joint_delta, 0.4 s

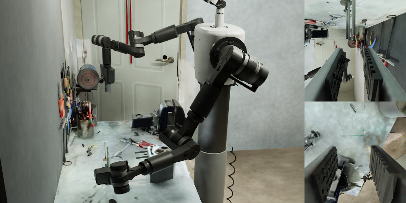R joints -21 73 38 -74 60 111 26, 567 -226 253, 0 0 -100, 31 -95 0, 32. L joints -121 -83 57 -60 -64 111 -85, 561 416 120, 17 -96 -24, 98 17 0, 20. Camera 521 1776 909, -10 -93 -34, -99 10 0

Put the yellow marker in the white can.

R485525466492493471462501 L503499498501499499499501
